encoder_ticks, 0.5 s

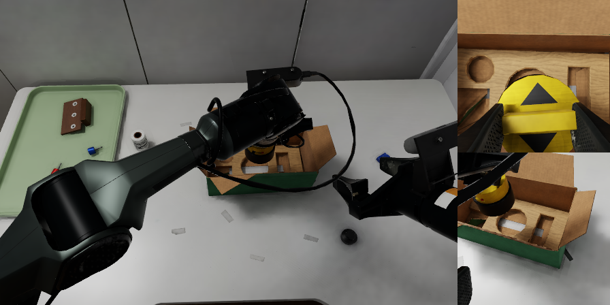R joints 11 47 -32 21 32 -20, 239 -216 245, 70 37 -61, 38 -92 -11, 88. L joints -54 127 -117 23 68 -64, 367 -72 172, 45 -3 -89, 5 -100 5, 40. Camera -1 -2 698, 53 -1 -85, -2 -100 0
2173,2580,1690,2286,2411,1816,88,1430,3498,721,2308,2818,1321,40

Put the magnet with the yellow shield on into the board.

2046,2657,1616,2270,2612,1606,88,1428,3564,842,2389,2657,1240,28
